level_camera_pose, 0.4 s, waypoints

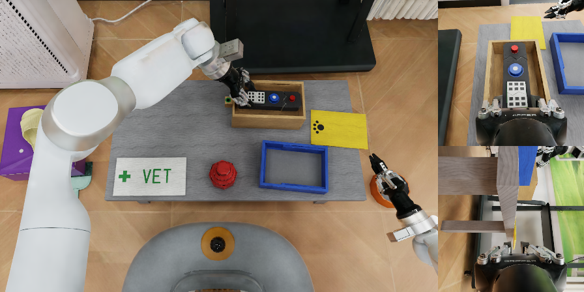R 476 915 293, -42 0 91, -1 -100 0, 18. L 108 838 457, 58 82 -4, -6 -1 -100, 54. Camera 1198, 0 94 34, 100 0 0
R619729323458500591499400500018 L527710364558582496494499400054

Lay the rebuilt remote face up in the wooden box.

R619729323458501591498400500017 L527715364557582498496500400014
